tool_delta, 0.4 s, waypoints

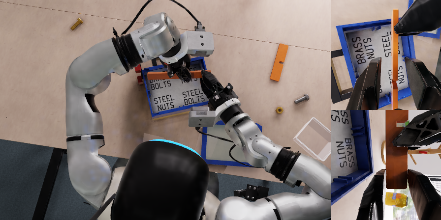R 90 785 223, -49 28 83, -1 -95 31, 25. L 51 783 233, 39 88 -27, 3 -31 -95, 27. Camera 920, 0 98 18, 100 0 0

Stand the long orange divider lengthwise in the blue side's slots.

R501500500500500500475 L501501500499500500473
